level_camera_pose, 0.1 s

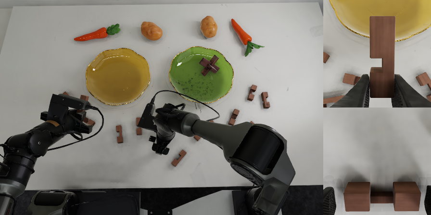R 11 829 210, -1 100 0, 34 1 94, 79. L -248 682 248, 19 77 60, 96 0 -29, 18. Camera 850, 0 93 37, 100 0 0
R503707302499600500534501594079 L438671312519577560596500471018

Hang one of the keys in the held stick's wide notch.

R504710302499600499534501594078 L438671312519577560596500471002
